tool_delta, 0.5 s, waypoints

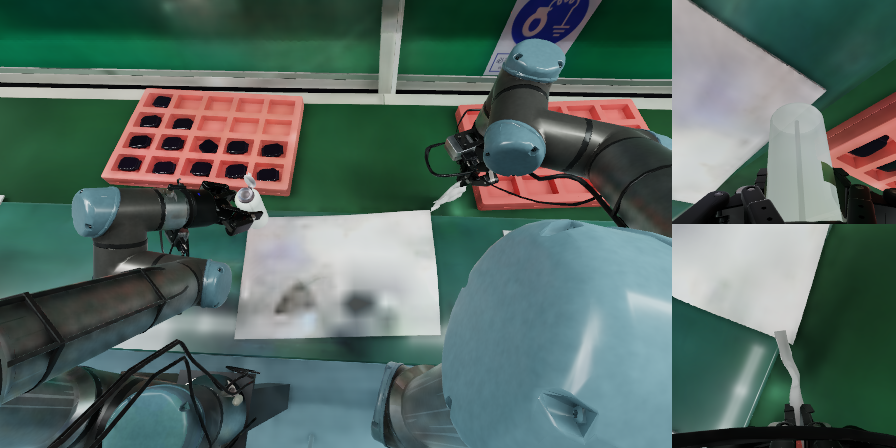R 279 634 411, 0 100 0, -35 0 94, 7. L -211 646 356, 55 72 42, -60 0 80, 56. Camera 752, -2 90 43, 100 3 0

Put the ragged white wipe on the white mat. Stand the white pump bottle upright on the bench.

R507349553500501519493 L590562429523498523460
